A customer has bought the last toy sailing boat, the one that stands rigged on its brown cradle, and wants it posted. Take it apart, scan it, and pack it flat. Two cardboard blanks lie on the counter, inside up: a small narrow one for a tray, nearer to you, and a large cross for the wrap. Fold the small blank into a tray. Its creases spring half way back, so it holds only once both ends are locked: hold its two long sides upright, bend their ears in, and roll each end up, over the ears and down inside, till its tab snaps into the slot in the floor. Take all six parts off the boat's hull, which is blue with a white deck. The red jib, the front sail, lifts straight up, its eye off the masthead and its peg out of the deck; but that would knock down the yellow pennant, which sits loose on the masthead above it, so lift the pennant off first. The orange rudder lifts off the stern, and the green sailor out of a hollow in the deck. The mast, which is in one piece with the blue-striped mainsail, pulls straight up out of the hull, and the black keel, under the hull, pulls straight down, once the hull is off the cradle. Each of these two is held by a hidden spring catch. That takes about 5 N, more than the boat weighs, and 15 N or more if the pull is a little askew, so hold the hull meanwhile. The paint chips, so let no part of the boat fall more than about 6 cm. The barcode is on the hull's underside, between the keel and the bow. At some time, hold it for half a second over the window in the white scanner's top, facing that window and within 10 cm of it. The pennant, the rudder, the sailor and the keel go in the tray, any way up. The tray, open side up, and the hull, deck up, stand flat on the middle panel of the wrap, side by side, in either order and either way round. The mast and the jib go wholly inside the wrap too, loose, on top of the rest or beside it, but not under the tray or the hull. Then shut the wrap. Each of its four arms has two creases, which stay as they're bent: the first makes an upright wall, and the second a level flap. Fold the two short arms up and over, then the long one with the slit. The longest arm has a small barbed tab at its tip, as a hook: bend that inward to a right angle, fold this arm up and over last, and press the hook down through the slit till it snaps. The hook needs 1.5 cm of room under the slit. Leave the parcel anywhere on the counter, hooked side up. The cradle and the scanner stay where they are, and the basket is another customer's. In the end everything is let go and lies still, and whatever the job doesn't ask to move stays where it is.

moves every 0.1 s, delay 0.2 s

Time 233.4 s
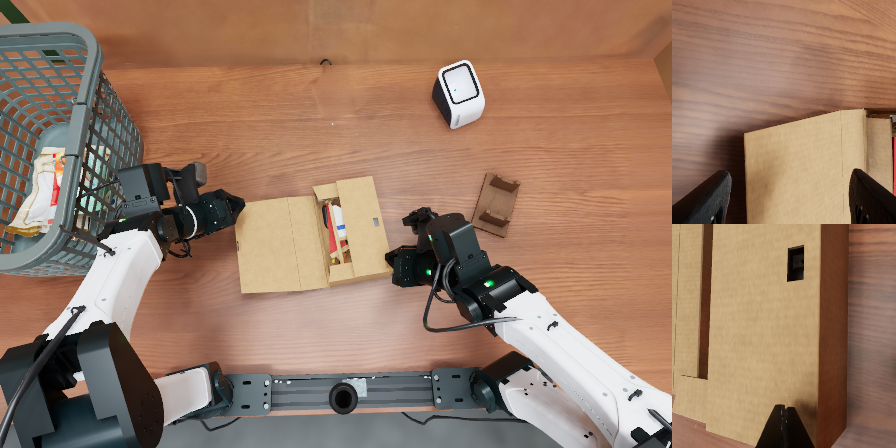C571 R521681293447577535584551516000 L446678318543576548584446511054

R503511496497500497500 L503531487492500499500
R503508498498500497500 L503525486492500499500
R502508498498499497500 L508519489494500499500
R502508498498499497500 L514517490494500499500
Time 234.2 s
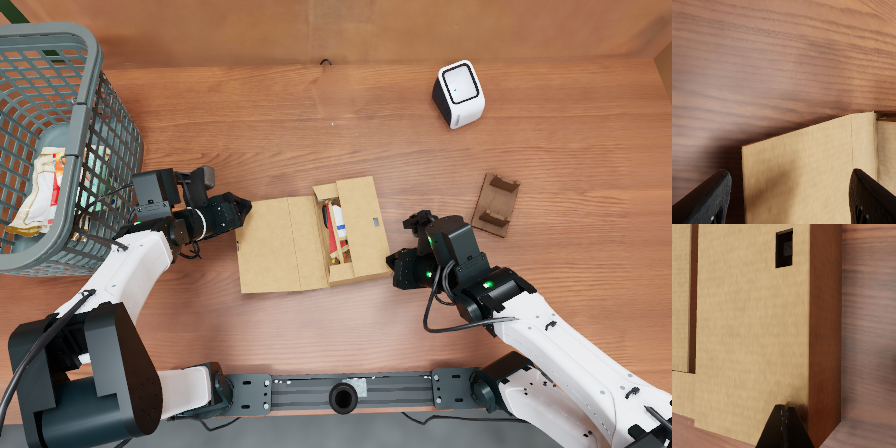C571 R521683292447578533585551515000 L449684319544576549583445510054

R503507498498500497500 L518497491494499500500
R503507498498500497500 L518488492495499500500
R503507498498500497500 L518480496497499500500
R502507498498499497500 L517475500
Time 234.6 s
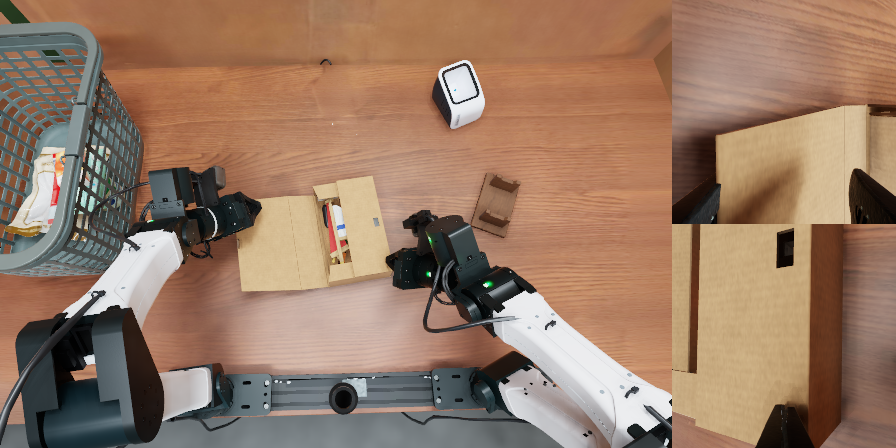C571 R521683292447578533585551515000 L454684318543578545583446513054

R502507498498499497500 L518475501
R502507498498499497500 L518476501
R502507498498500497500 L520478501498500499500
R502507498498500498500 L521479501497501499500
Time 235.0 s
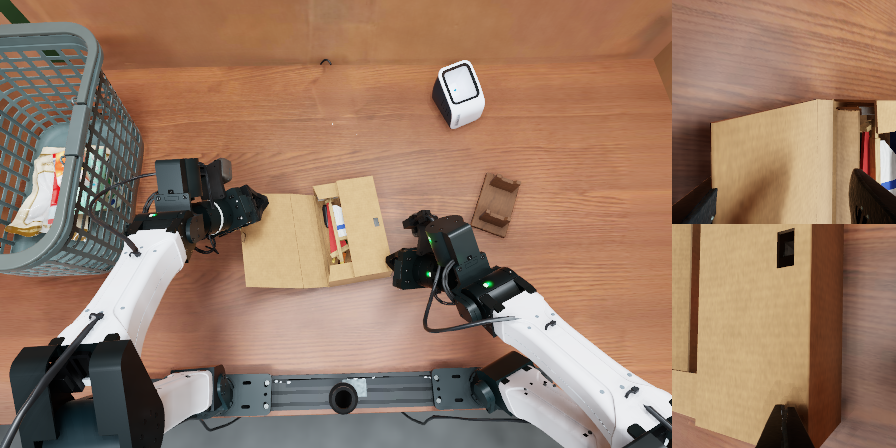C571 R521683292447578533585551515000 L458677318543578545583446514054

R502507498498500498500 L522480501496501500500
R502507498498500497500 L523480502496501500500
R502507498498500497500 L524484502495501502500
R503507498498500497500 L524488503494500504500
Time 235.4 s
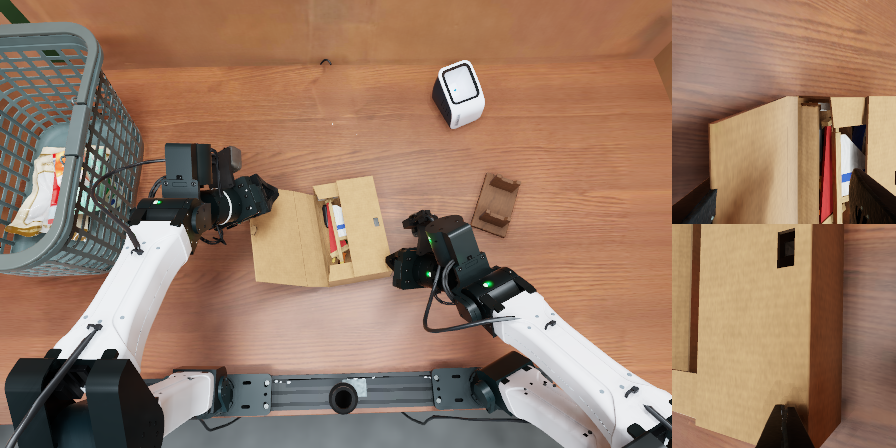C571 R521683292447578533585551516000 L465668319545579542583445513054

R503507498498500497500 L525492504493500505500
R503507498498500497500 L524496505492500506500
R502507498498500497500 L524499505491500507500
R502507498498500497500 L525500505491500508500
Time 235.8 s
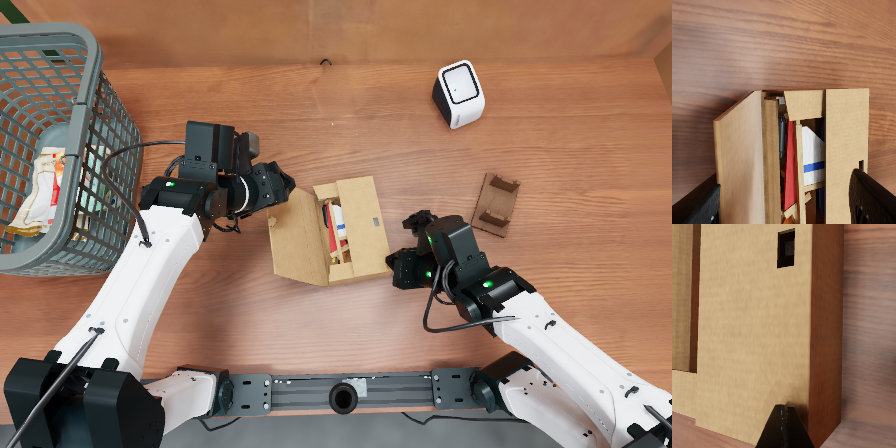C571 R521683292447578533585551516000 L473660320545581538584447512054

R503507498498500497500 L526502505491500508500
R503507498498500497500 L526503505491500508500
R503507498498500497500 L526505505492500508500
R502507498498500497500 L527507505492500509500
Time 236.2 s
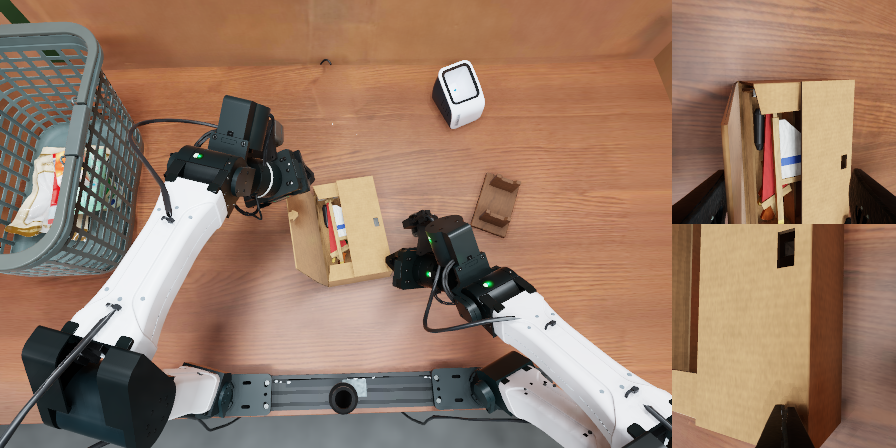C571 R521683292447578533585551516000 L482657321541586531588454513054

R502507498498500497500 L527510505493499509500
R503507498498500497500 L526512505494499509500
R503507498498500497500 L524516505495498508500
R503507498498500497500 L523519504496497508500
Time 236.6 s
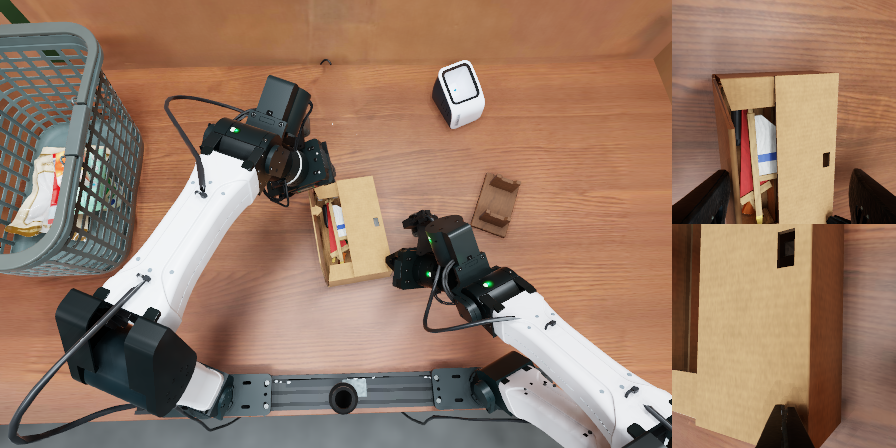C571 R521683292447578533585551516000 L490656323537590525590459513054

R502507498498500497500 L522521503496497508500
R502507498498500497500 L522523502496497508500
R503507498498500497500 L521525502496498508500
R503507498498500497500 L520527502496498509500
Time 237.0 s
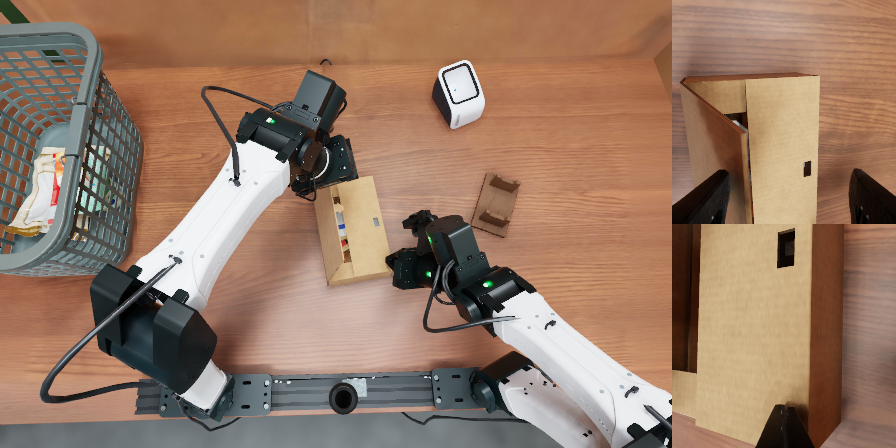C571 R521683292447578533585551516000 L499657325533592523592464514054

R503507498498500497500 L519530502496498509500
R502507498498500497500 L518532501496498509500
R502507498498500497500 L516534500496498509500
R503507498498500497500 L514536500496498509500
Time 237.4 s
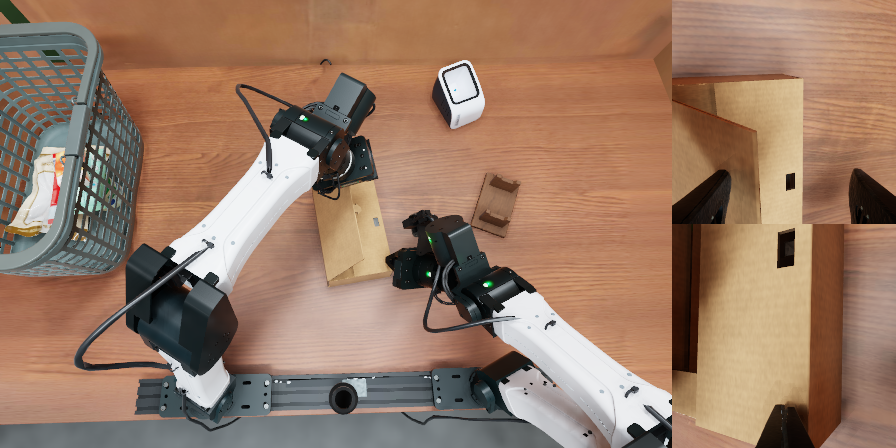C571 R521683292447578533585551516000 L506661326529593522593467514054

R503507498498500497500 L509531499497498508500
R503507498498500497500 L504525499497498507500
R502507498498500497500 L500520498498498506500
R502507498498500497500 L500518498498498505500
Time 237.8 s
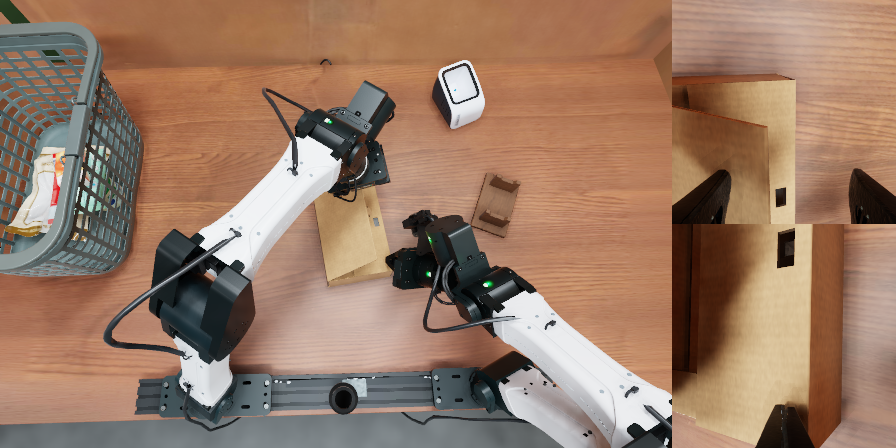C571 R521683292447578533585551516000 L511666327526594521594471515054

R503507498498500497500 L500518498498499505500
R503507498498500497500 L499518498498499505500
R503507498498500497500 L499517497498499505500
R502507498498500497500 L498513497498499504500
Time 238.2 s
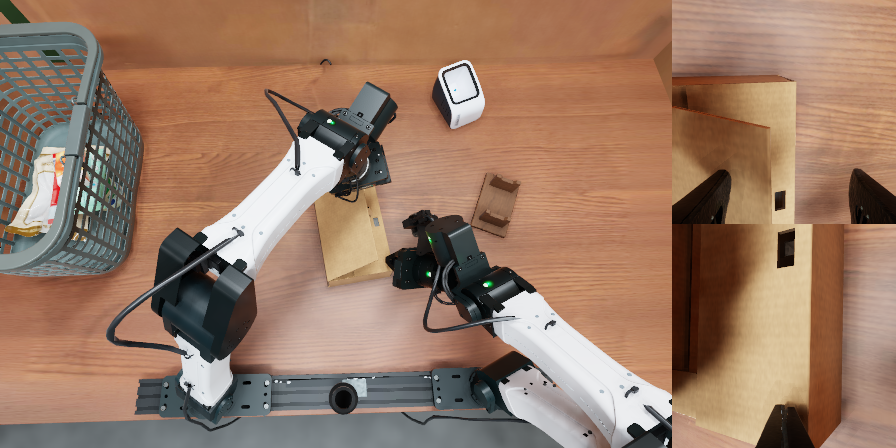C571 R521683292447578533585551516000 L511667327525595521595472516054

R502507498498500497500 L498508498498499502500
R503507498498500497500 L498505498
R503507498498500497500 L498504498
R503507498498500497500 L498503498
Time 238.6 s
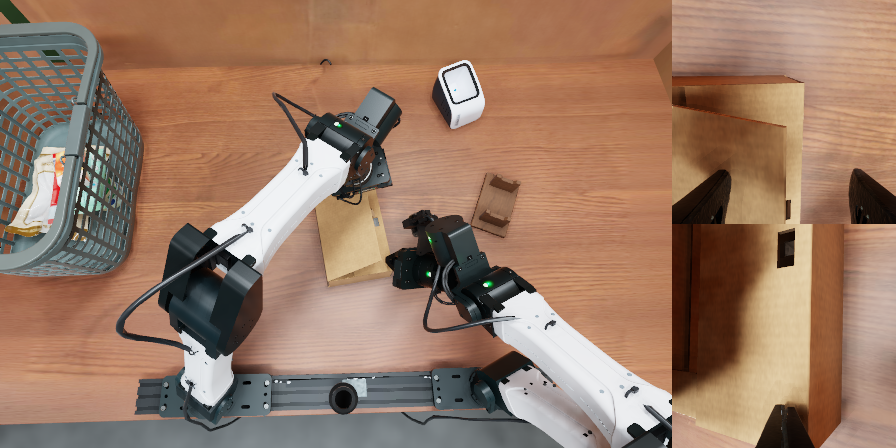C571 R521683292447578533585551516000 L511670327522595521595475517054

R502507498498500497500 L499503498
R502507498498500497500 L498503498
R503507498498500497500 L499502498
R503507498498500497500 L499502498
R503507498498500497500
R502507498498500497500
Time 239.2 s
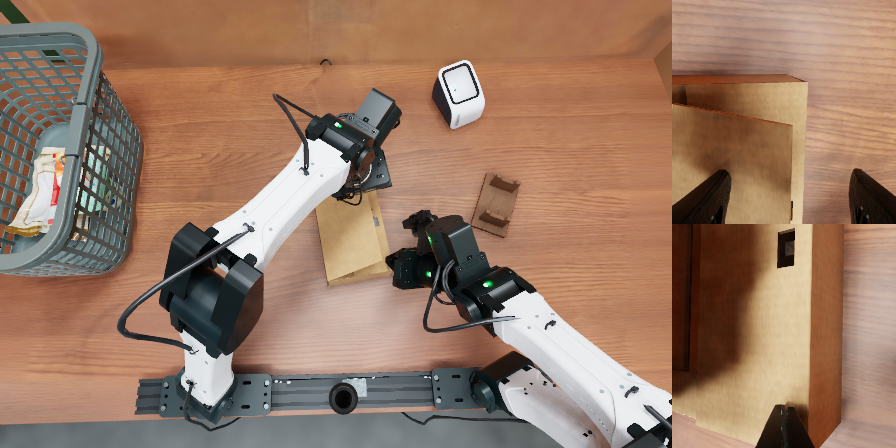C571 R521683292447578533585551516000 L511671327521596520595475517054

R502507498498500497500
R503507498498500497500
R501505498 L499496500500501501500
R500503499499500498500 L498493499
R499501500 L501489502501501501500
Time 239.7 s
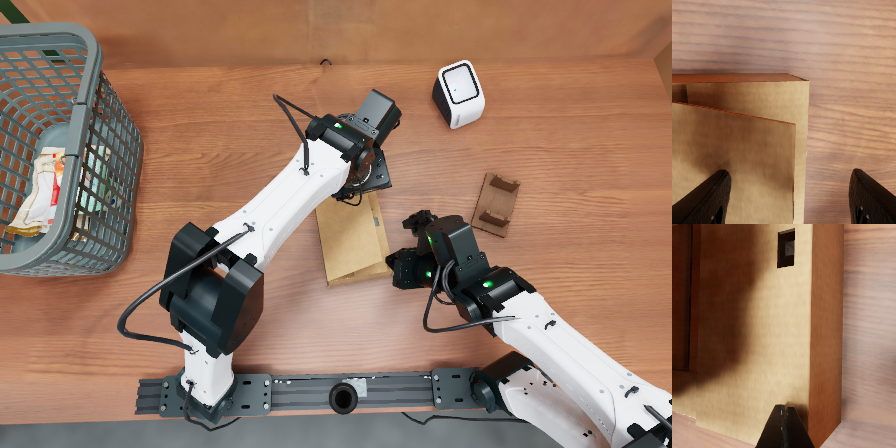C571 R521683292447578533585551516000 L511671327521596520595476517054

R498499501499500499500 L503484505
R497497501500500500500 L508481508504501499500
R495495502 L511480509505501499500
R494492502 L514481509505501498500
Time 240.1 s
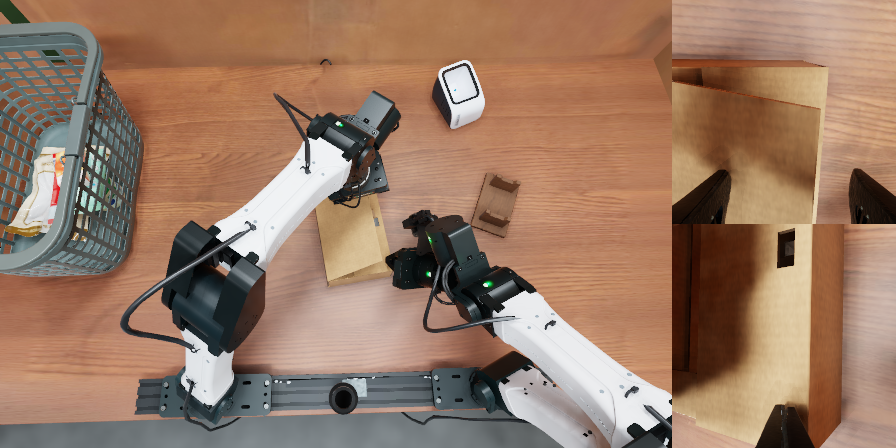C571 R521683292447578533585551516000 L509671325518597515596480518054

R494488502 L514483508505501498500
R493483502 L510485508504501499500
R492478504 L507486507504500499500
R492478506504500502500 L506490508505500499500
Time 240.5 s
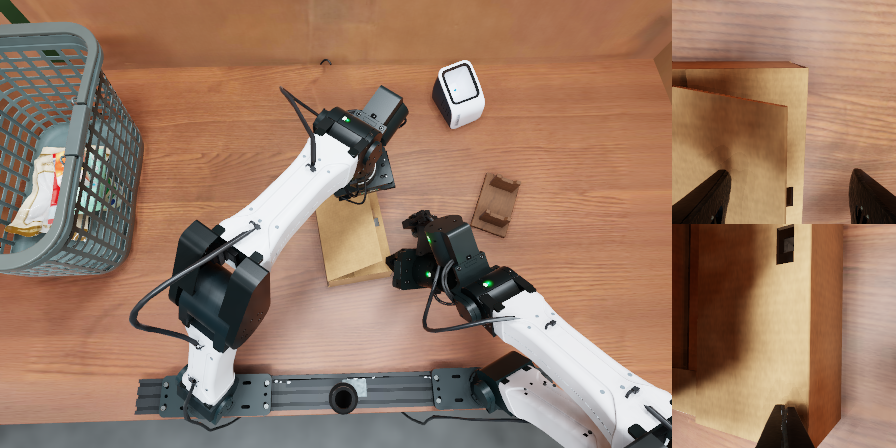C571 R521683291448579532585550515000 L512669325518597515596479517054

R492480507505501502500 L507493507505500498500
R504480508505501502500 L507497507505500498500
R515479510504501502500 L507500507504500499500
R521477511509498500500 L505504504503500500500
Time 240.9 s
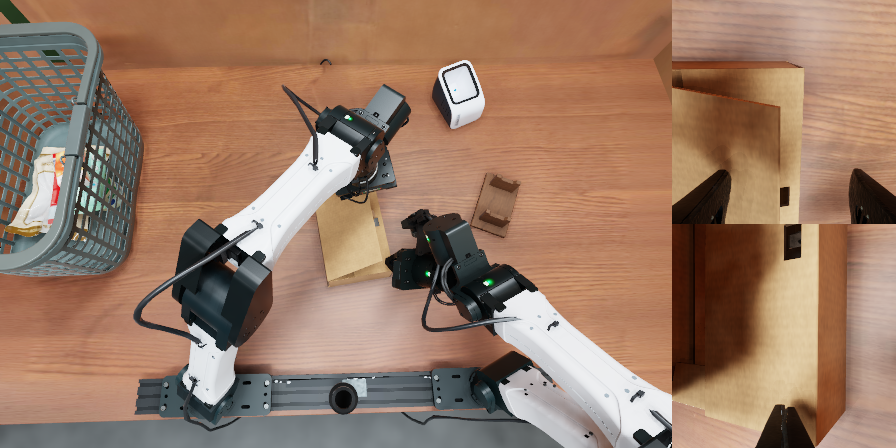C571 R521681291448580531586550514000 L512669326518597516596479517054

R518476511514494498500 L505506504503500500500
R511477507520490496500 L505507504503500500500
R508483503522489493500 L505507504
R508491498525489490500 L505509504502501501500
